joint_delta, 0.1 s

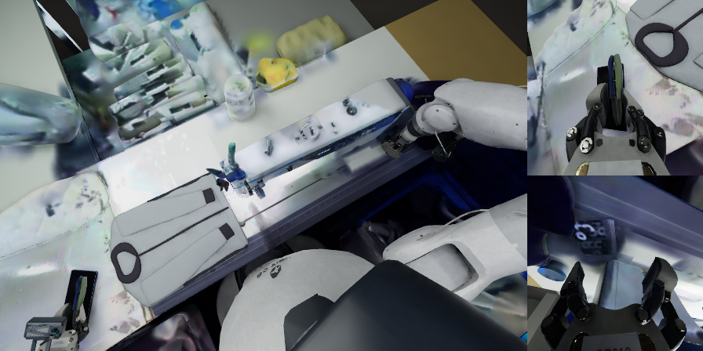R joints -96 53 49 -113 -161 19 -32, 257 -529 64, 6 -6 -100, -32 95 -8, 104. L joints 158 -47 -141 -108 64 -41 3, 281 515 65, 78 -26 -57, -49 -81 -31, 21. Camera 174 4 816, 24 -13 -96, -48 -88 0

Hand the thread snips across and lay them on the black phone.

R438448508651453653502500 L487521496541482505479482
